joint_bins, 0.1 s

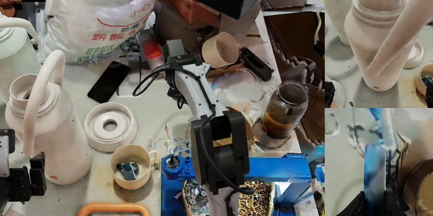R joints 13 126 110 -58 20 36, 491 -138 93, 33 -28 -90, -47 -87 11, 20. L joints 43 39 66 -66 34 25, 190 236 307, 85 2 -53, 2 -100 -1, 94. Camera -95 -45 886, 57 0 -82, 0 -100 0

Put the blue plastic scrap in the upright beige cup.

132 124 126 124 125 125 41 128 128 128 128 128 128 255
